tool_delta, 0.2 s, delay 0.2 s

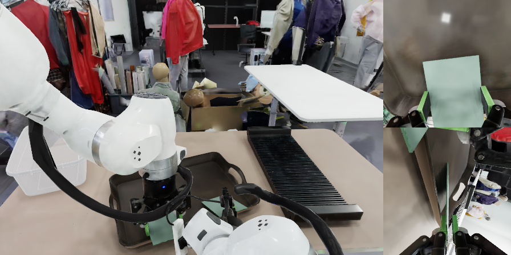R 100 480 461, 18 39 91, -17 -89 42, 11. L -71 513 437, 3 100 -8, 93 0 37, 80. Camera 533, 0 46 89, 100 0 0

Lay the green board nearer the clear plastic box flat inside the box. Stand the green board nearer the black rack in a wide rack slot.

R498506498500501501489 L500499494500500500460
